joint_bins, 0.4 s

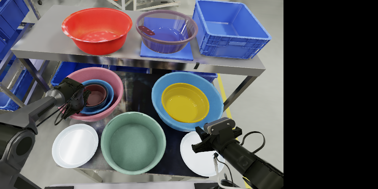R joints 50 35 -35 -37 55 38, 199 -237 215, 78 17 -61, -31 94 -14, 24. L joints -12 101 -68 16 55 -81, 356 277 74, 17 21 -96, -87 50 -4, 6. Camera -14 8 701, 60 -4 -80, -1 -100 4

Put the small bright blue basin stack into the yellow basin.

128 128 128 128 128 128 72 128 128 114 124 139 132 0
